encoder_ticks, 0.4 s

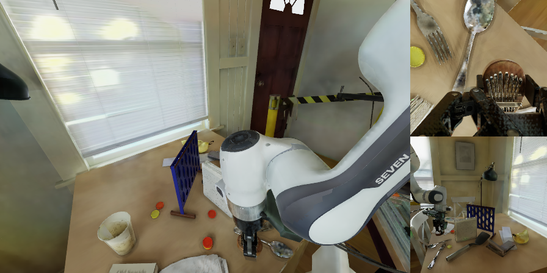R joints 17 22 3 -127 -3 140 11, 480 184 62, -13 -5 -99, -23 97 -2, 51. Camera 468 434 537, 42 -77 -47, -89 -45 -6
2245,2297,2086,605,2008,3642,2168,51

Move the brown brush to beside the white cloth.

2246,2374,2092,632,2027,3684,2194,12
